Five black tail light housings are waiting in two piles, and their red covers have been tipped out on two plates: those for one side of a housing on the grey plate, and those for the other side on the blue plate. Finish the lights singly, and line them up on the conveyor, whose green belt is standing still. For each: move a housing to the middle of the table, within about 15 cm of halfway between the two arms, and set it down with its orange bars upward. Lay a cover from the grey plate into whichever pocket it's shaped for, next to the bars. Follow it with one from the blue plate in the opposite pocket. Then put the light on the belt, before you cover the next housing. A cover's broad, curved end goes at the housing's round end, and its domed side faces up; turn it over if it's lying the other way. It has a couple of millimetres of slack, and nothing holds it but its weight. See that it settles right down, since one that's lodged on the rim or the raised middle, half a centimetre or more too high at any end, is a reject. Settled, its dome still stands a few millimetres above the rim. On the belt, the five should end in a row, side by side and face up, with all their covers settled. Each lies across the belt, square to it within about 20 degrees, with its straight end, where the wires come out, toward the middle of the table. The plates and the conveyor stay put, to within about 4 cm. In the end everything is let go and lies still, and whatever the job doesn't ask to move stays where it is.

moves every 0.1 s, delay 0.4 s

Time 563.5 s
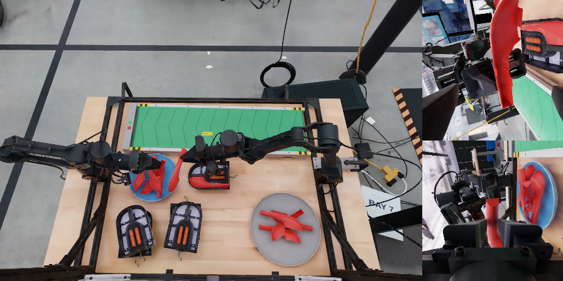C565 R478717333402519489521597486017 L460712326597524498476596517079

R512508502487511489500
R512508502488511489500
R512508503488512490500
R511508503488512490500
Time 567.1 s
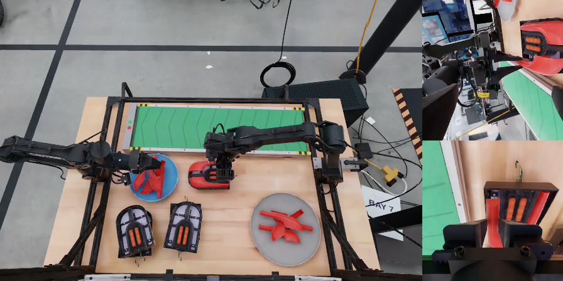C565 R511739337470595503501503400017 L460712326597524498476596517079

R498505500499499501500
R497510500499498503500
R498509500
R500507501
R500504500
R501505500
R501505500
R500505500
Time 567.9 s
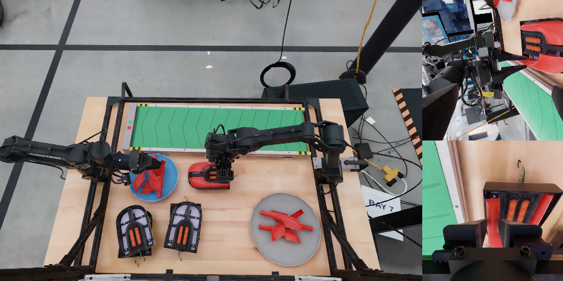C565 R510742337468595501502502400017 L460712326597524498476596517079

R501505500
R502505500
R503504500
R503501500
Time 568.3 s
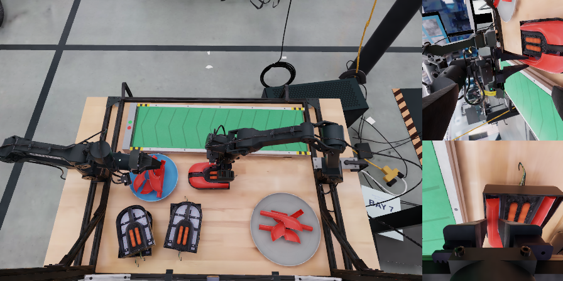C565 R510744337468595501502502400017 L460712326597524498476596517079

R502500500
hold
R500500500500500500514
R500500500500500500510
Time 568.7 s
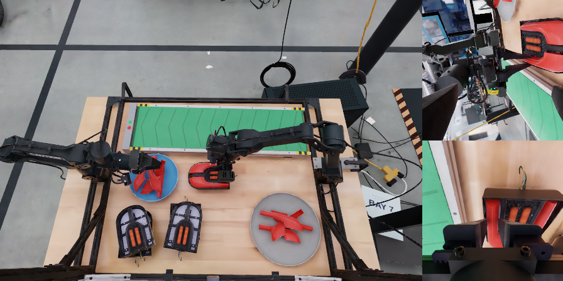C565 R511745337468595501502502400017 L460712326597524498476596517079

R500499500500500500505
hold
hold
hold
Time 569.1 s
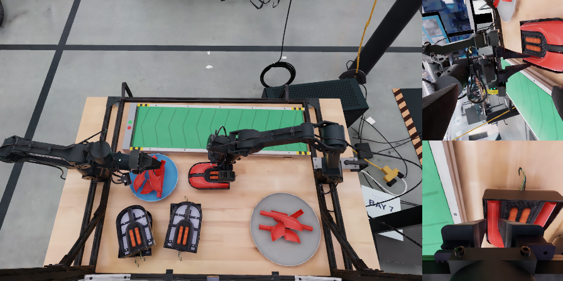C565 R512745337468595501502502400028 L460712326597524498476596517079

hold
R500495500
R500490500
R501488500
R501488500
R501474500500500500540
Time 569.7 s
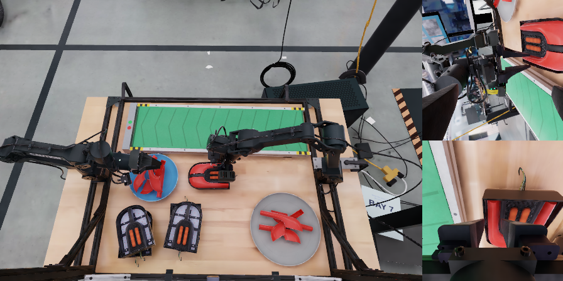C565 R511744337468595501502502400026 L460712326597524498476596517079

R501460500500500500540
R502452500500500500540
R502453500500500500521
R501473500500500500509
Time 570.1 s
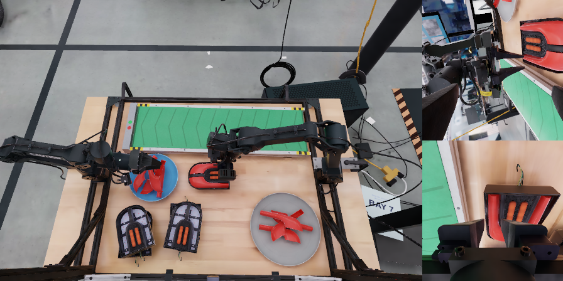C565 R511738337468595501502502400038 L460712326597524498476596517079

R501492500
hold
hold
hold
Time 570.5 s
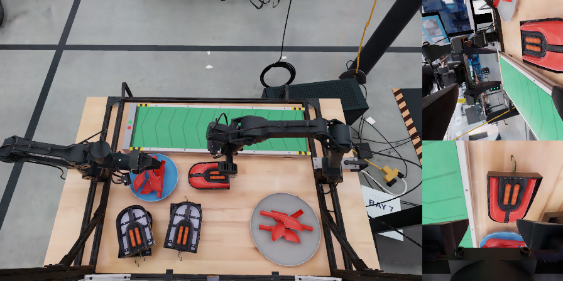C565 R511720337467595501502502400079 L460712326597524498476596517079

hold
L500500499
L502498498499500502500
L504497495498502505500
L505493492497502507500
L507493489497503510500
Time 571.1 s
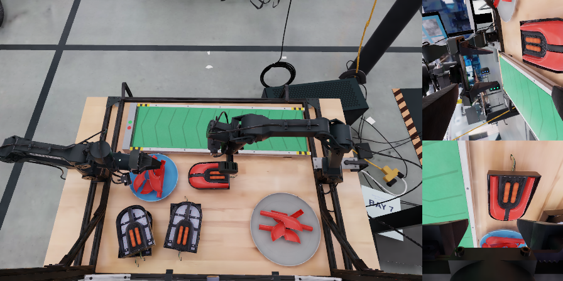C565 R512721337468595501502502400079 L460712325597524498476596517079

L510491486497504512500
L512491485496504513500
L513493481496504515500
L515494479496504517500
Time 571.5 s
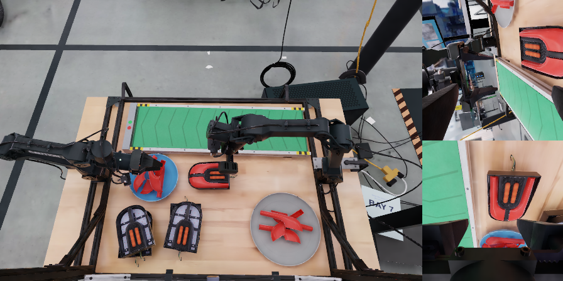C565 R512721337468595501502502400079 L462710322594532494469594515079

L516495476496504519500
L517496475496504520500
L517499472497504521500
L517503471498503522500
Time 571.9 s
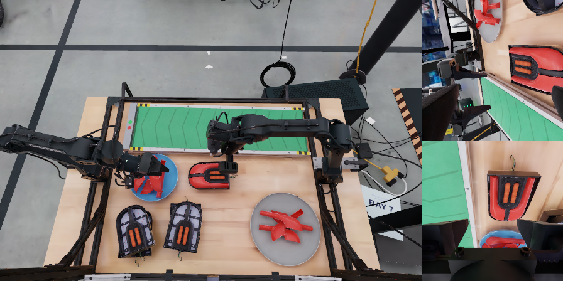C565 R512721337468595501502502400079 L467708315584552487449585513079

L516506470499502522500
L515508469499502522500
L514512469500502522500
L512514469500501521500
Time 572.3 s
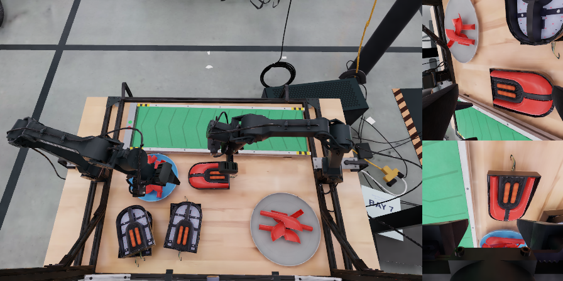C565 R512721337468595501502502400079 L474708305565574481427567513079

L509516469501500520500
L507517470502500519500
L504519473503500518500
L502520476504500517500
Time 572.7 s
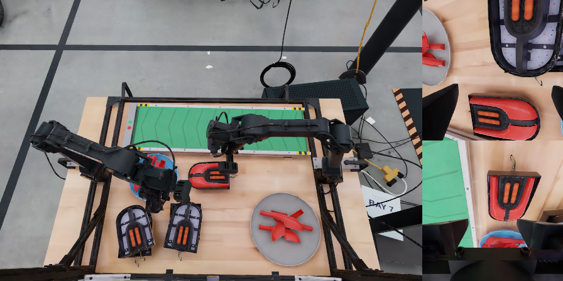C565 R512721337468595501502502400079 L480713292539590480410542514079

L501518478503500515500
L500516481503500513500
L498515483503499511500
L498513488503499509500
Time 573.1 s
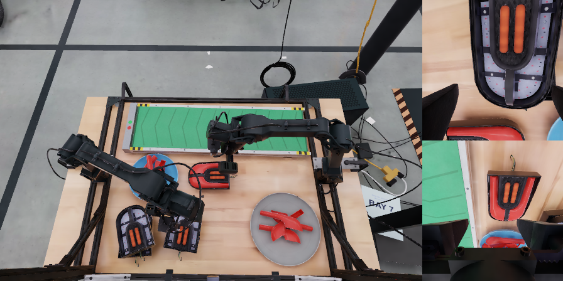C565 R512721337468595501502502400079 L481720282515598484403518515079

L498509491502500506500
L499505495501500504500
L500502497
hold
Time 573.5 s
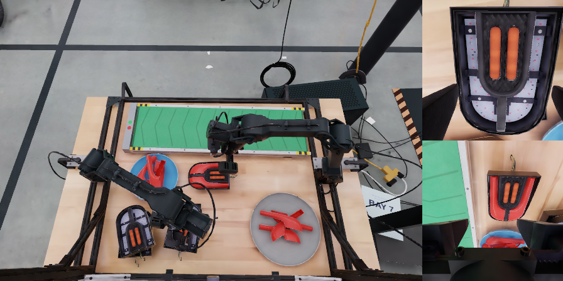C565 R512721337468595501502502400079 L481726275499599489401501514079

hold
hold
hold
hold
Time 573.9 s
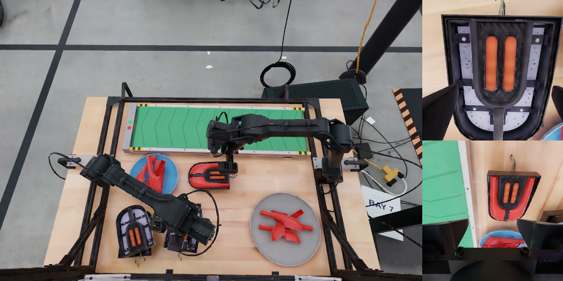C565 R512721337468595501502502400079 L480728274496599490401497515079

R499502499502496502500
R499505498504492504500
R498507497506489507500
R499508496508486508500
R500509495510483510500
R502510495512481511500
R504510495513480512500
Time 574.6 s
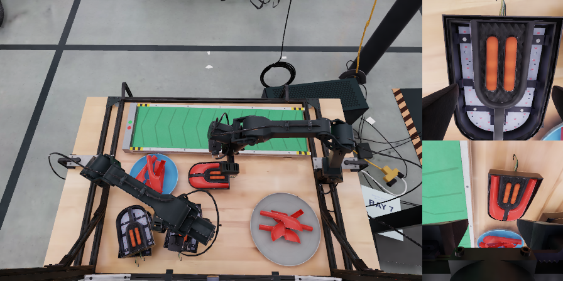C565 R511723337463593501511506401079 L480728274496599489401497515079

R507511494515479513500
R510510494516480513500
R512510494517480513500
R514509493518481513500
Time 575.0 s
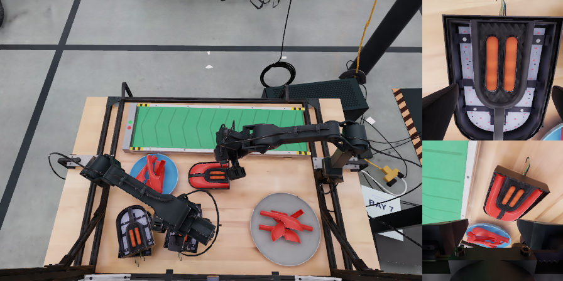C565 R512727334449586503534523409079 L480728274496599489401497515079

R516509494517483513500
R517508494517485512500
R517506496515487511500
R516505495514489509500
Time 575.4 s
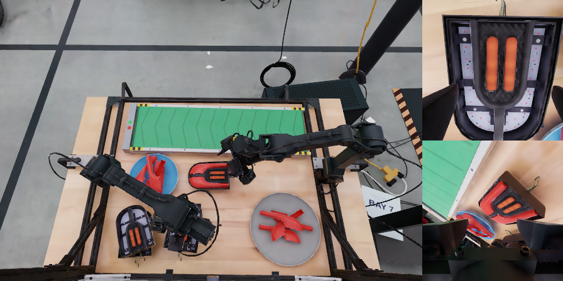C565 R517731332433574503552549430079 L480728274496599489401497515079

R514504497512491507500
R511504497509493505500
R507502499505496503500
R503501500
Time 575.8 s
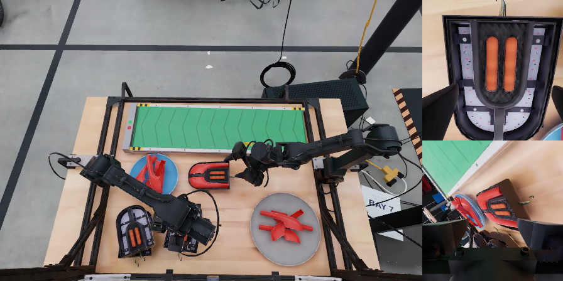C565 R523733330422562502554570453079 L480728273496599489401497515079

hold
hold
hold
hold
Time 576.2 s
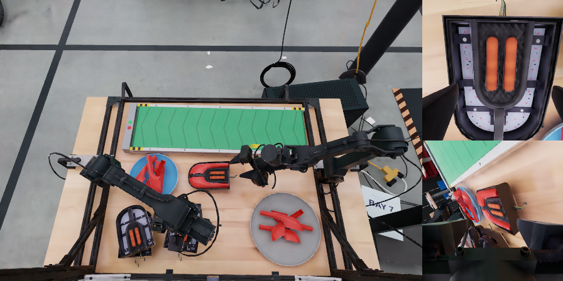C565 R526734329419558502553576463079 L480728273496599489401497515079

hold
R498502499502499501500
R494507498507496502500
R490515497513492503500
R488518496517489504500
R490519496519488504500
R493517496516490504500
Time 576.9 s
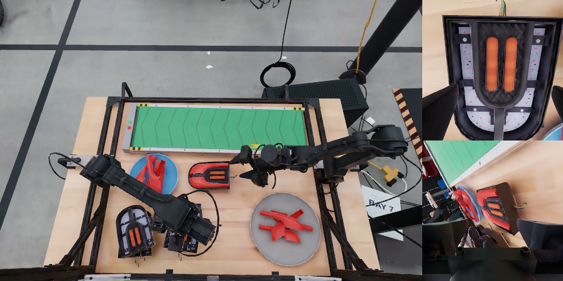C565 R525735329418557502553578467079 L480728273496599489401497515079

R496512497511494503500
R498505498504498501500
hold
hold
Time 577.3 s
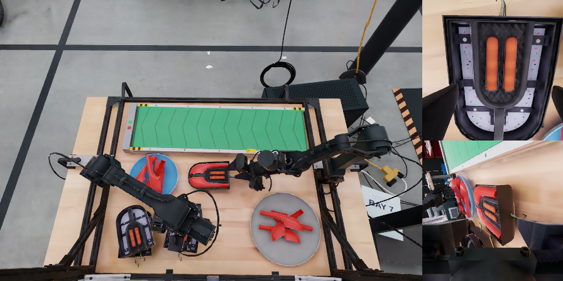C565 R522742327414552501552585495079 L480728273496599489401497515079

hold
hold
R494505500
R488512500
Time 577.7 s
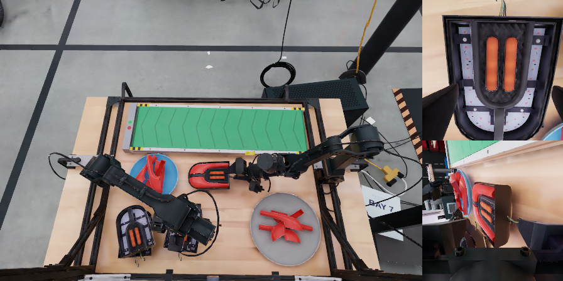C565 R521744327414551501551586499079 L480728273496599489401497515079

R488508500
R491503500
R493500501
R492499501
R493500500
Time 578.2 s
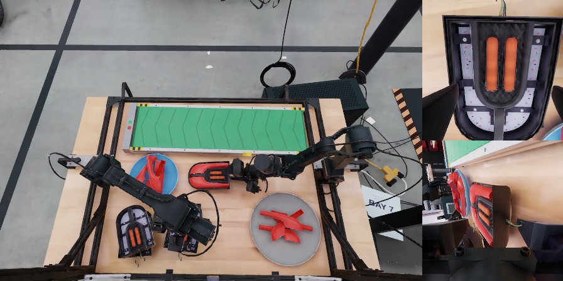C565 R518747327414551501551586499079 L480728273496599489401497515079

R492500500
R495500500501500501460
R498500500501500501460
R500500499500499500460
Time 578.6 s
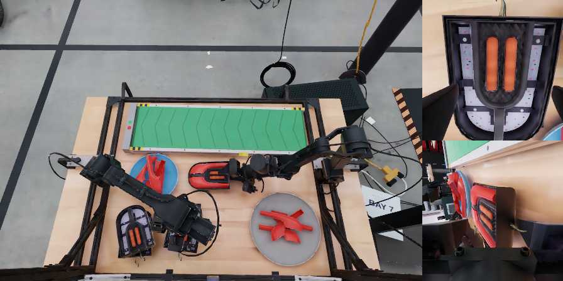C565 R515747327414551501551586499079 L480728273496599489401497515079

R500499500500500500460
R500499501500500500460
R500500500500500500460
R500500500500500500460
